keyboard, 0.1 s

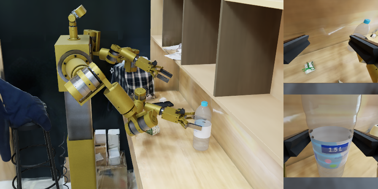R 326 708 1478, 90 14 -40, -41 2 -91, 83. L 170 544 1749, 86 44 -25, -27 -1 -96, 90. Camera 868, 0 34 94, 100 0 0

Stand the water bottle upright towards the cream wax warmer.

R> a1 f2 s1 x41
